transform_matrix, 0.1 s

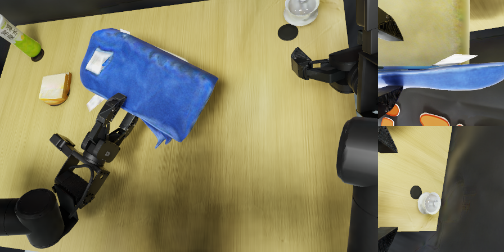R 476 -331 214, 77 21 -60, 25 -97 -2, 108. L 388 109 154, 89 -45 0, 0 0 100, 73. Camera 147 -209 712, 29 26 -92, 8 -96 -25
right matrix: 0.583 0.255 0.771 0.476 0.138 -0.967 0.215 -0.331 0.800 -0.019 -0.599 0.214; gripper: 0.108
left matrix: 0.447 0.000 0.895 0.388 0.895 -0.002 -0.447 0.109 0.002 1.000 -0.001 0.154; gripper: 0.073

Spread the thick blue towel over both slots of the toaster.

left matrix: 0.447 -0.001 0.895 0.388 0.895 -0.002 -0.447 0.109 0.002 1.000 0.000 0.154; gripper: 0.072
